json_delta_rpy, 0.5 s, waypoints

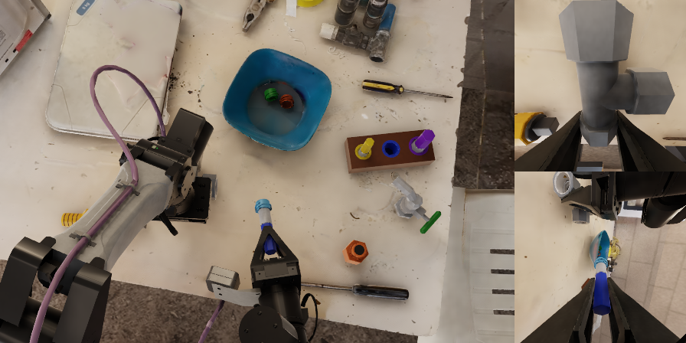R 254 14 126, 89 29 -36, 34 10 93, 16. L 289 161 35, -3 -3 -100, 11 -99 3, 40. Camera 142 12 990, 23 4 -97, 17 -99 0

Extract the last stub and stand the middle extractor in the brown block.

{"right": {"position": {"x": 1.8, "y": 5.0, "z": 1.6}, "rotation": {"roll": 2.9, "pitch": 0.6, "yaw": 0.4}, "grip": 0.00}, "left": {"position": {"x": 4.9, "y": 1.2, "z": -12.8}, "rotation": {"roll": 1.9, "pitch": -0.8, "yaw": -0.1}, "grip": 0.00}}
